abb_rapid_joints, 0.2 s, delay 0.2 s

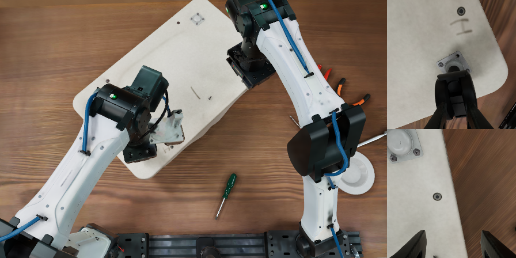R joints 21 126 125 -90 0 78, 391 -103 177, -1 0 -100, -85 -53 1, 45. L joints -27 85 75 -80 -4 51, 226 148 188, 3 6 -100, -97 -22 -4, 16. Camera 33 26 909, 30 0 -95, -2 -100 -1
T_ROB_R: MoveAbsJ [21.3,126.4,125.1,-89.6,-0.1,78.4], vmax, fine, tool0;
T_ROB_R: g_MoveTo 44.9;
T_ROB_L: MoveAbsJ [-27.2,85.3,74.7,-79.9,-3.6,51.2], vmax, fine, tool0;
T_ROB_L: g_MoveTo 16.5;

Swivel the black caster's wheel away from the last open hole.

T_ROB_R: g_MoveTo 45.5;
T_ROB_L: MoveAbsJ [-25.5,85.9,74.3,-78.7,-3.8,70.6], vmax, fine, tool0;
T_ROB_L: g_MoveTo 15.9;
